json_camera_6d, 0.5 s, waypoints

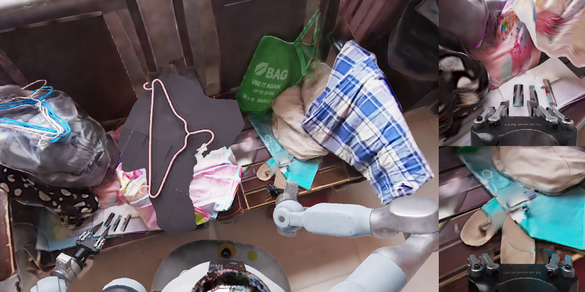R 242 154 1327, 9 -20 98, 99 16 -5, 74. L -427 299 1265, 31 -51 80, 92 38 -12, 30. Camera 1319, 0 -30 -95
{"right": {"position": [0.242, 0.154, 1.327], "rotation": [0.147, -0.966, -0.214, 0.985, 0.162, -0.053], "gripper": 0.074}, "left": {"position": [-0.427, 0.299, 1.265], "rotation": [0.241, -0.773, -0.587, 0.919, 0.376, -0.118], "gripper": 0.030}}

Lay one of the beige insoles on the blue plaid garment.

{"right": {"position": [0.242, 0.153, 1.328], "rotation": [0.155, -0.964, -0.216, 0.984, 0.171, -0.059], "gripper": 0.075}, "left": {"position": [-0.427, 0.299, 1.265], "rotation": [0.245, -0.770, -0.589, 0.916, 0.382, -0.119], "gripper": 0.030}}
